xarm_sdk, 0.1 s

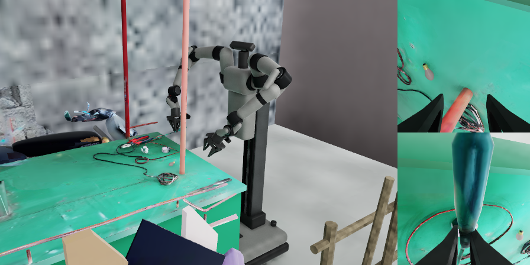R 293 -243 96, 18 32 -93, -21 94 28, 10. L 338 147 102, 28 -47 -83, -9 85 -51, 41. Camera 1312 1494 817, -53 -78 -34, -83 56 0
right.set_servo_cartesian([292.6, -243.2, 96.4, 163.3, 13.9, -171.4])
right.set_gripper_position(99)
left.set_servo_cartesian([337.8, 147.1, 102.1, -148.3, 11.3, -167.0])
left.set_gripper_position(391)

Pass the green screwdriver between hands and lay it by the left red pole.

right.set_servo_cartesian([296.4, -226.5, 98.3, 160.1, 14.1, -171.6])
right.set_gripper_position(0)
left.set_servo_cartesian([337.7, 129.9, 105.6, -145.8, 10.6, -166.5])
left.set_gripper_position(400)
